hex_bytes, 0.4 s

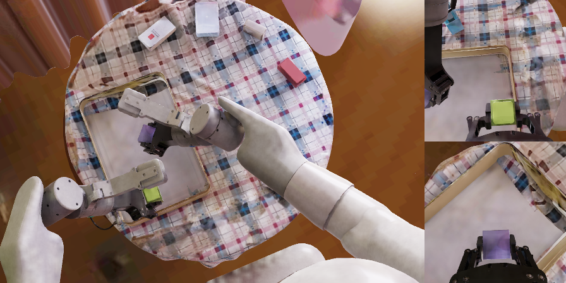R -130 1204 357, -55 81 19, 31 -1 95, 38. L -124 1179 223, 55 81 21, 36 0 -93, 32. Camera 1264, 0 96 27, 100 0 0

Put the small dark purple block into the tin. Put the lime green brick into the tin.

7307F295481280D814FFF61D71394A77280E8C6FFF
